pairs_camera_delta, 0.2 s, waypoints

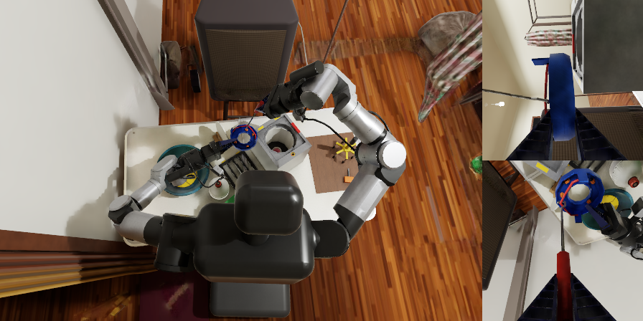R 63 -187 1012, -48 7 87, -37 88 -28, 16. L -25 -81 1209, 92 -38 12, 1 30 95, 24. Camera 1403, -1 -31 -95

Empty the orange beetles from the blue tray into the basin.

R: position x=-1 y=+8 z=+0 rotation rx=+0.0 ry=+0.1 rz=+0.0 grip=-16 | L: position x=+0 y=+0 z=+0 grip=-24
